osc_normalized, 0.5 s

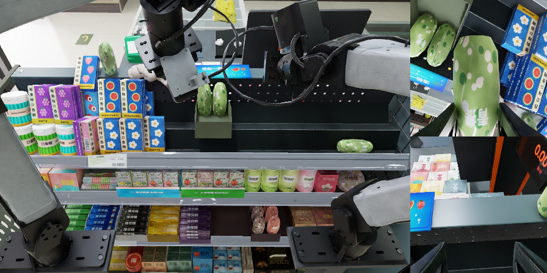R 327 -187 201, 83 -7 -56, -8 -100 0, 54. L 263 54 242, 44 0 -90, -39 90 -19, 34. Camera -232 2 566, 69 -2 -72, -2 -100 1

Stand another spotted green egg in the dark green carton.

[0.087, -0.349, 0.118, -0.002, 0.006, 0.002, -0.11, -0.104, -0.274, -0.095, 0.293, -0.132, -0.221, 0.40]
